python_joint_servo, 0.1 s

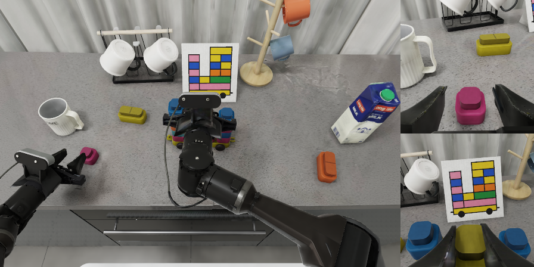R joints 57 103 -95 -69 64 87, 384 -2 223, 94 -6 -34, -7 -100 -3, 25. L joints 37 75 -27 80 -53 -51, 323 344 86, 91 -24 -34, -25 -97 0, 45. Camera -3 5 697, 55 -1 -84, 0 -100 1
right.servo_j([1.003, 1.798, -1.655, -1.213, 1.110, 1.512])
right.gripper.move(0.025)
left.servo_j([0.652, 1.302, -0.477, 1.397, -0.917, -0.898])
left.gripper.move(0.045)

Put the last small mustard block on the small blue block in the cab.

right.servo_j([0.998, 1.834, -1.663, -1.224, 1.082, 1.507])
right.gripper.move(0.000)
